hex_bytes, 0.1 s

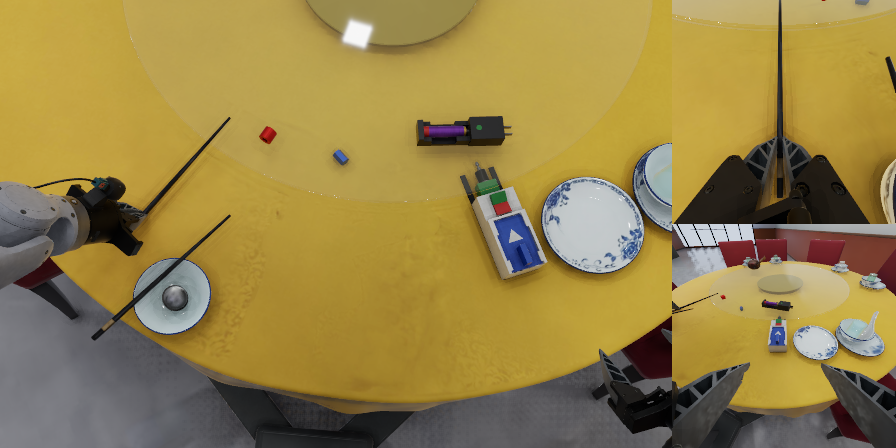R 360 736 89, -24 59 77, 96 1 28, 82. L -316 926 317, 33 87 38, 76 0 -65, 5. Camera 940, 0 95 31, 100 0 0

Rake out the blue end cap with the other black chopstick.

80080080080080080001D8228017BB800800800FFF
